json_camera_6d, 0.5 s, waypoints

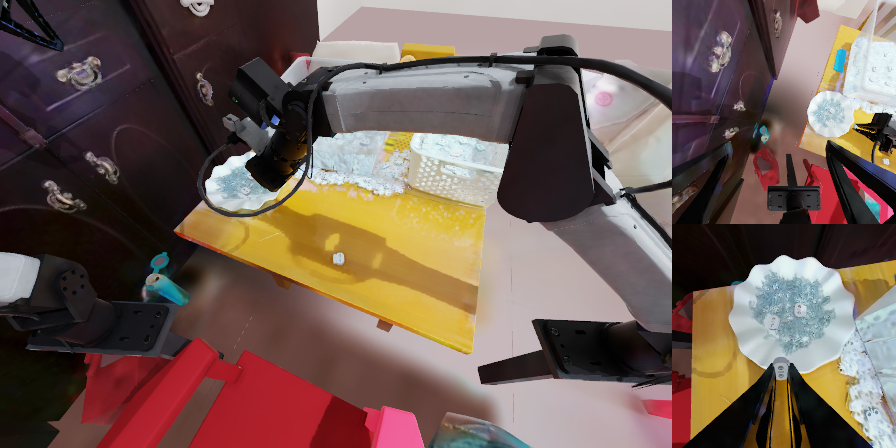R -143 -90 511, -49 26 83, 52 -68 52, 15. L -421 -242 323, 4 10 99, 100 3 -4, 98. Camera 424, -3 -59 -81
{"right": {"position": [-0.143, -0.090, 0.511], "rotation": [-0.701, -0.685, -0.198, 0.520, -0.681, 0.516], "gripper": 0.015}, "left": {"position": [-0.421, -0.242, 0.323], "rotation": [0.033, -0.994, 0.103, 0.999, 0.029, -0.041], "gripper": 0.098}}

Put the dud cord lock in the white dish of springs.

{"right": {"position": [-0.170, -0.104, 0.534], "rotation": [-0.654, -0.684, -0.324, 0.495, -0.711, 0.500], "gripper": 0.010}, "left": {"position": [-0.421, -0.242, 0.323], "rotation": [0.032, -0.994, 0.103, 0.999, 0.028, -0.040], "gripper": 0.098}}
